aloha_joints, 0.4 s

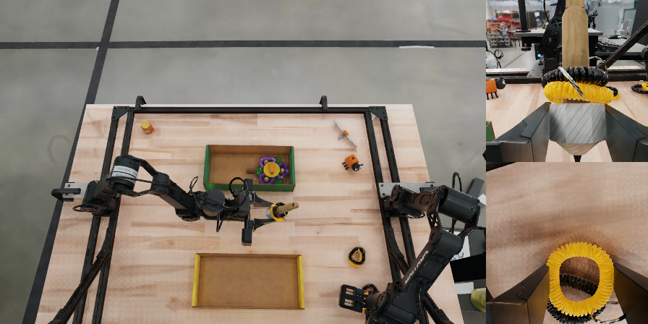R joints 65 110 65 -48 -5 -12, -283 -342 15, 3 -8 -100, 24 97 -7, 44. L joints -6 127 50 74 -5 0, -46 -69 120, -3 -100 -4, -100 3 0, 36. Camera -301 6 1047, 41 1 -91, 0 -100 -1
[-0.100, 2.220, 0.881, 1.293, -0.084, -0.005, 0.44, 1.129, 1.924, 1.127, -0.843, -0.082, -0.214, 0.55]

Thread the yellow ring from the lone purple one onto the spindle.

[-0.100, 2.220, 0.881, 1.293, -0.084, -0.005, 0.00, 1.129, 1.902, 1.152, -0.889, -0.082, -0.215, 0.00]
